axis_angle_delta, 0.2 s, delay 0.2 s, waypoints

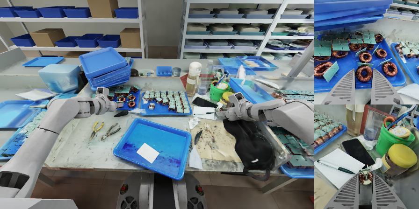R 461 -363 31, 71 9 -69, 32 -92 22, 36. L 516 290 31, 76 -12 -64, -7 -99 11, 49. Base. Camera -109 27 580, 75 1 -66, 1 -100 0

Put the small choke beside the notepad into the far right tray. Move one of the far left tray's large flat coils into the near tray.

right position: 0.1 0.0 3.4; rotation: -0.36 0.74 0.57 0.3; gripper: 0.0
left position: -0.9 0.4 2.6; rotation: -0.47 -0.11 -0.88 0.5; gripper: 0.5
base: -0.1 0.0 0.0
